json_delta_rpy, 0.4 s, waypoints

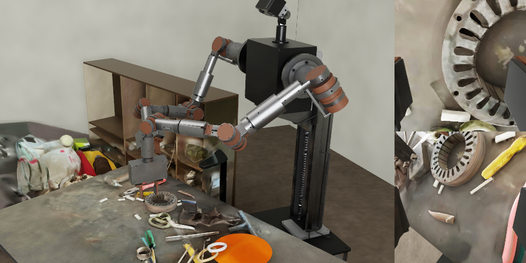R 522 -57 142, 10 80 -59, 54 -54 -64, 60. L 592 139 70, 0 -8 -100, -100 -7 1, 52. Camera 947 1675 898, -32 -88 -34, -94 34 0

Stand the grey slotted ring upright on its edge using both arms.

{"right": {"grip": 0.84}, "left": {"position": {"x": -2.8, "y": -3.4, "z": -53.2}, "rotation": {"roll": 0.3, "pitch": -0.5, "yaw": 0.6}}}
